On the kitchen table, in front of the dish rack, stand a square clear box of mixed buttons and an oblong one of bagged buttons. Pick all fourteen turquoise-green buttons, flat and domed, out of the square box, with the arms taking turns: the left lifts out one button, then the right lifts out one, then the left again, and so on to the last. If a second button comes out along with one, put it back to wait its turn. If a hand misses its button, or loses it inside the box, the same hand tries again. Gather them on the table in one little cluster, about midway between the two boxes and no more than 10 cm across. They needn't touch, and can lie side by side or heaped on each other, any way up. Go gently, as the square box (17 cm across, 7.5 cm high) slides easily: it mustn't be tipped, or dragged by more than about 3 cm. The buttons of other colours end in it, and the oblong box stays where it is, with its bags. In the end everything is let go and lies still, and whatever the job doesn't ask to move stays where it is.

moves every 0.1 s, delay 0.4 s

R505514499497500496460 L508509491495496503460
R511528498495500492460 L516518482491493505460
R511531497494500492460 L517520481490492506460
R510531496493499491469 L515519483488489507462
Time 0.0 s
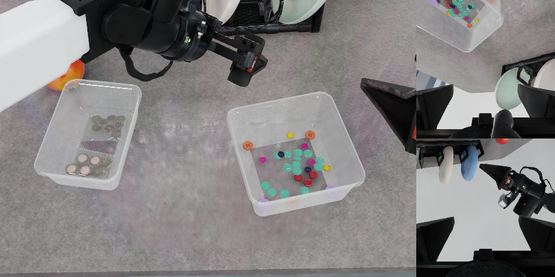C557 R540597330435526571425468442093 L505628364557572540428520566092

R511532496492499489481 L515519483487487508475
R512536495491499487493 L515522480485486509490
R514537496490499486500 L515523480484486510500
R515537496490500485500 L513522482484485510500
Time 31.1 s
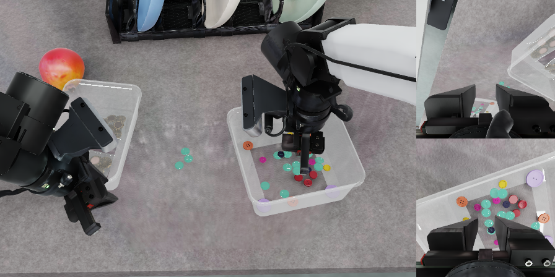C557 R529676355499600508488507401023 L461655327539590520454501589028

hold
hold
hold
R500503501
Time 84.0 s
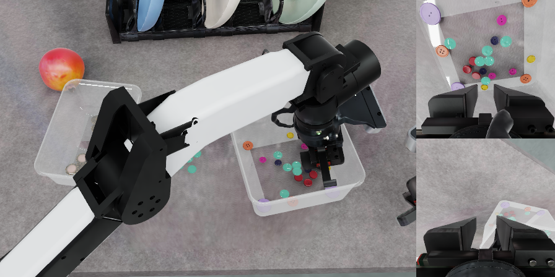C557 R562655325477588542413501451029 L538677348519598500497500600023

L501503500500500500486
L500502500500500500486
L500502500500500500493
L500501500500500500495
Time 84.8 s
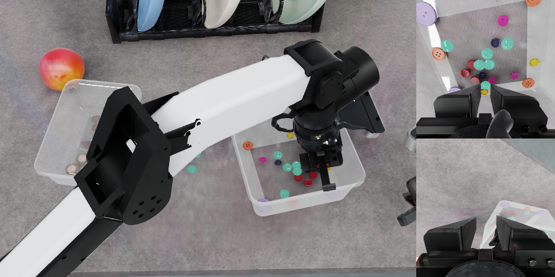C557 R562655325477588542413501451029 L539680348519598500497500600014

L494459499501500498490
L487450498502500496490
L484451500503500496490
L484457503503499495490
L488478503
L495491502
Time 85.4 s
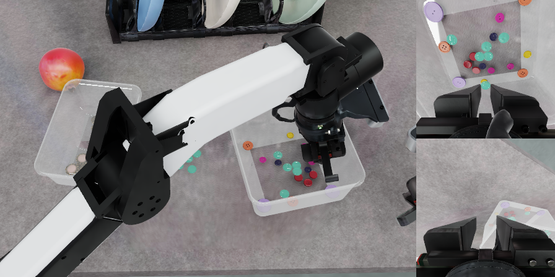C557 R562655325477588542413501451029 L538671348520598501497500600014

L499496500
L500497500
L500496500
L500496500
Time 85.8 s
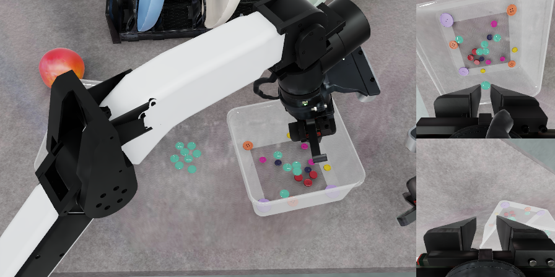C557 R562655325477588542413501451029 L533658348525597504496497600014

L500496500
L500497500
hold
hold
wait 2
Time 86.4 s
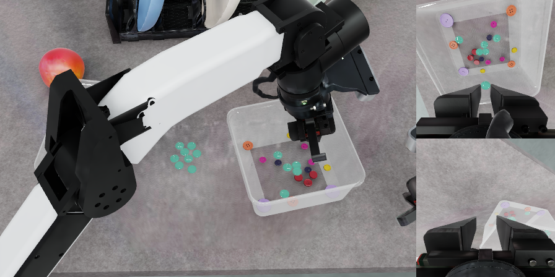C557 R562655325477588542413501451029 L533658348525597504496497600014

hold
L485500501500502501490
L470500502500503501490
L471498505
L471499506501503500490
L469501503500504501490
L468501502499505501490
L466499504500505501490
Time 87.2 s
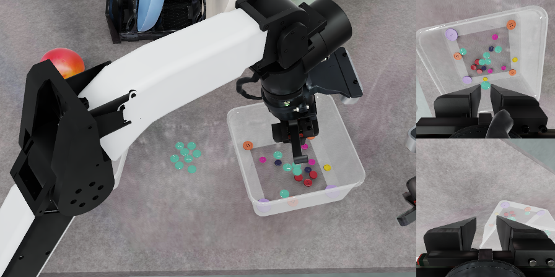C557 R562655325477588542413501451029 L526657348524597503498498600014

L465500503500505501490
L465502502500506501490
L466504503499506501490
L468511503499505501490
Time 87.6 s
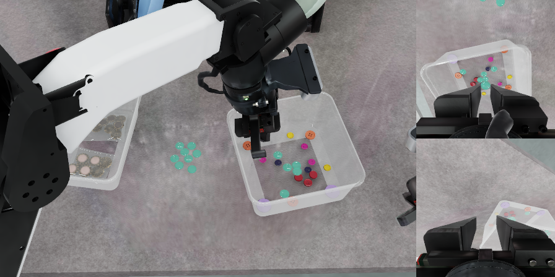C557 R562655325477588542413501451029 L514657349522597501502499600014

L469516502500505501490
L478525501500505501490
L485530502500505501490
L494535502500503500490
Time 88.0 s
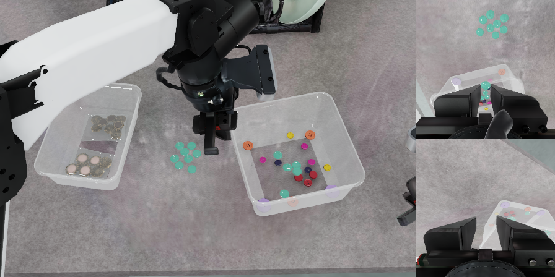C557 R562655325477588542413501451029 L502657350521598499507499600014

L498538502
L501534501
L501523501
L501516501
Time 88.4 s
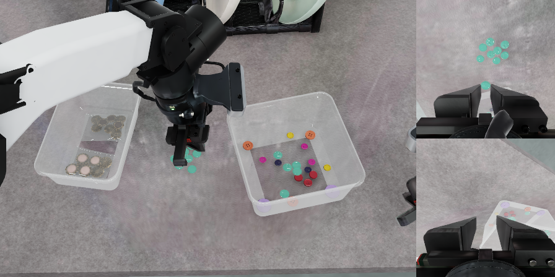C557 R562655325477588542413501451029 L492665350519598498512500599014

L501510500499501500514
L500506500
R486500504496503499492 L498488499
R472501508493505498492 L498472498499500500492
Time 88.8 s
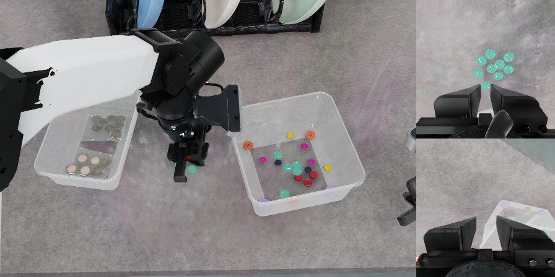C557 R562655325477588542413501451029 L491677350519598498513500599014

R472500510493508497494 L497468497499500500491
R477499510492509497500 L491468492500495498507
R478499510491509496500 L485470487499491497512
R479500508492508496500 L484471488499489496507
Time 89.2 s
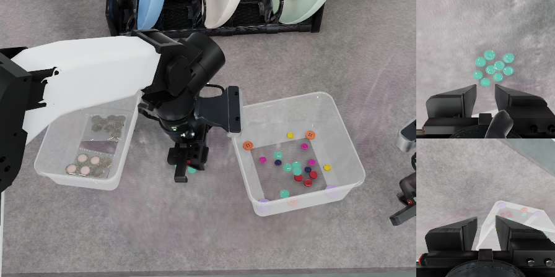C557 R560655325477589540414501450026 L491678350519598497514500599026

R476501508490510495500 L480478486499486494500
R471502509487511494500 L475484481499484493500
R468506510486511494500 L472488481500482492500
R470509509486511493500 L473491481501481492500
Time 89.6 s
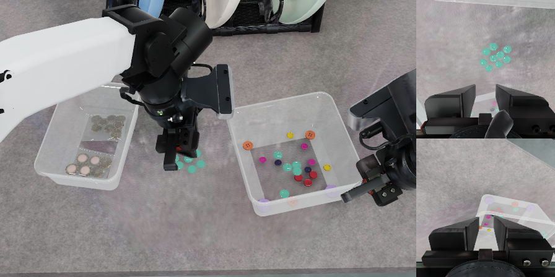C557 R547655329483594530411498455021 L488663348523597500508498600029

R473514508487510493500 L473495482501481492500
R475518507488509493500 L474497482501482492500
R481521504489508494500 L477499485501484493500
R486522503491506495500 L480499487501487494500
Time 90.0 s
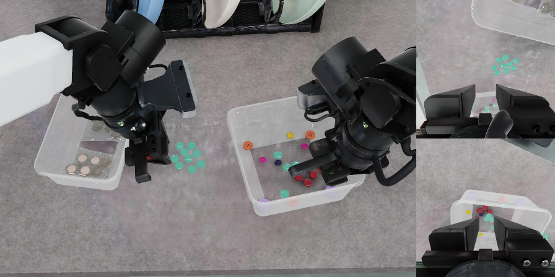C557 R535657333491599514406497465021 L478657341530595506488498599029

R494513501495504497500 L489499494500492496500
R497512500498502498500 L491499494500494496500
R498514501499501498500 L489500492500494497500
R498517500499501497500 L488499492501494497500
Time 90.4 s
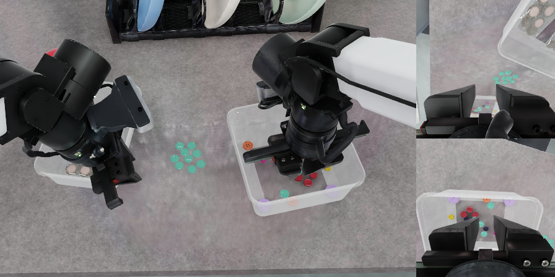C557 R525663336498600502404498473021 L469655335536592514469498595029

R499515499498501497500 L490499494500495498500
R500511500 L493500495500496498500
R501509500 L494500496500497498500
R502509499 L494500496500497499500
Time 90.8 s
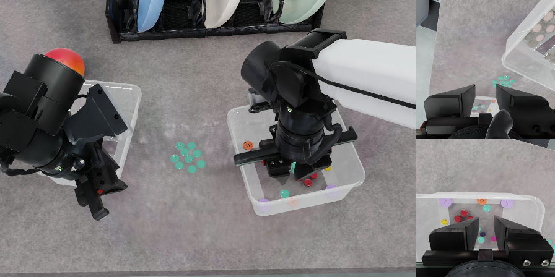C557 R523669336499600497403499476021 L464655331539590518460499592029

R502510498 L494500496500497499500
R502510498 L494500495499497499500
R502510499 L494500496499497499500
R502507499 L496500497
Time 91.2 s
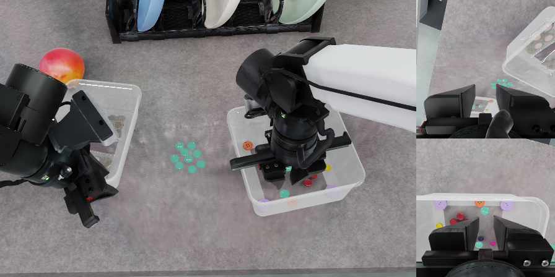C557 R522672337500600496403499477021 L461655329540589521456499590029

R502504499 L498501498
R503502498 L500500499
R503502498 L500500500
R503502498
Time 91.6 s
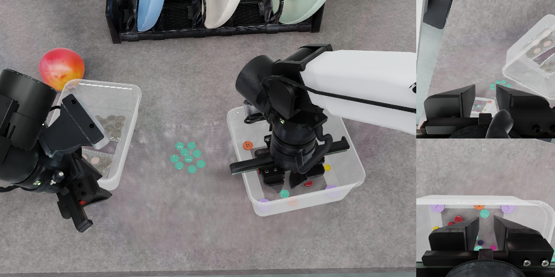C557 R522675337500600496403499477021 L459655328540589521454500589029

R503502498
R502501499
R502501500
hold
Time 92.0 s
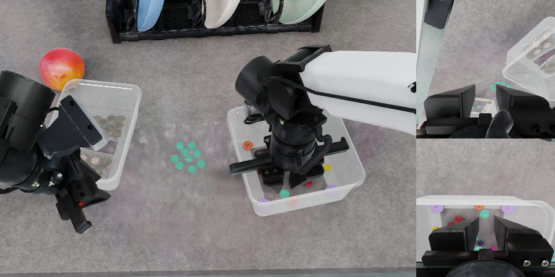C557 R522676337500600496403499477021 L459655328540589521453500588029

hold
hold
hold
R500503500
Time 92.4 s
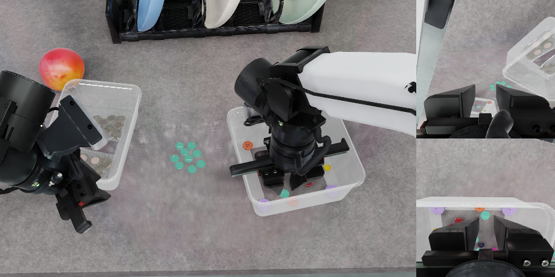C557 R522676336501600496403500477021 L459655328540589521453500588029

R501506500
R500508500
R500509501
R499506502
R499504502
R499502501501500501488
R500501501501500501488
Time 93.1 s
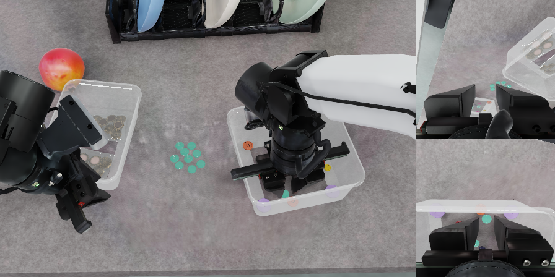C557 R523678336502600495403501477021 L459655328540589521453500588029

R499501501500500501493
R499501501500500501495
R499501500500500501495
R499501501500500501495
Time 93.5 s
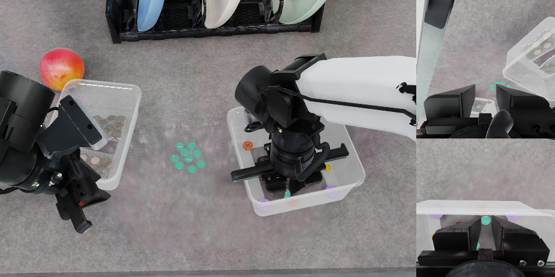C557 R523679336502600496403501477015 L459655328540589521453500588029

R499489500
R499477500
R495458501
R492446502
R489451501
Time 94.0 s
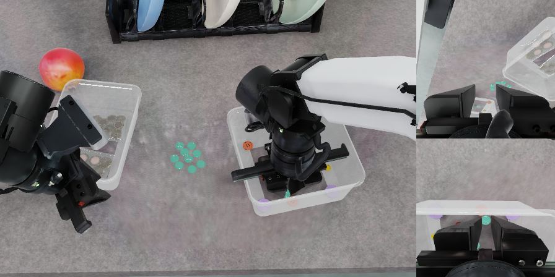C557 R523679336502600496403501477014 L459655328540589521453500588029

R489461500
R494479497
R499492496
R501498496
